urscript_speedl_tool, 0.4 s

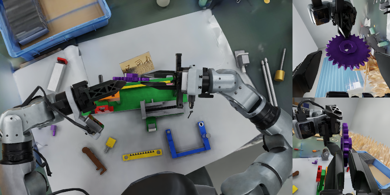R -1 555 138, -100 -8 1, 3 -24 97, 7. L -55 552 128, 93 6 37, -15 96 23, 81. Camera 824, 0 98 18, 100 0 0

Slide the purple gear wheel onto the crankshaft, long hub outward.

speedl(in_tool([0.000, 0.000, 0.000, 0.00, 0.00, 0.00]), a=5) # right
rq_move(255) # right
speedl(in_tool([-0.001, 0.002, 0.014, 0.00, 0.00, 0.00]), a=5) # left
rq_move(0) # left
